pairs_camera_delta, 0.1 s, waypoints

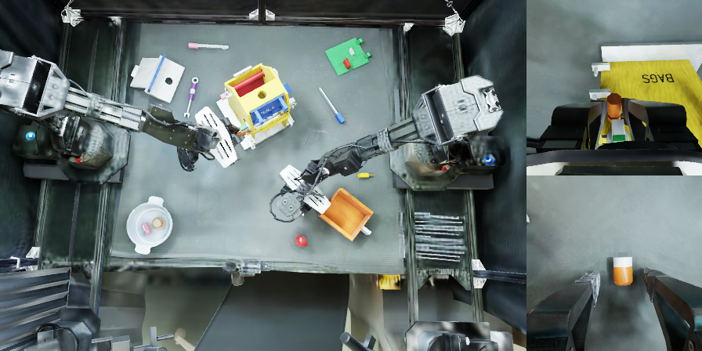R 79 81 1057, -34 50 80, -71 -69 13, 37. L -63 -107 984, 40 -10 91, -50 -86 12, 14. Camera 1064, 1 -19 -98

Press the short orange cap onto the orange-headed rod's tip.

R: position x=-3 y=-5 z=+7 rotation rx=-0.1 ry=+0.4 rz=+1.8 grip=-1 | L: position x=+0 y=+0 z=+0 rotation rx=+0.0 ry=+0.9 rz=-0.1 grip=-14
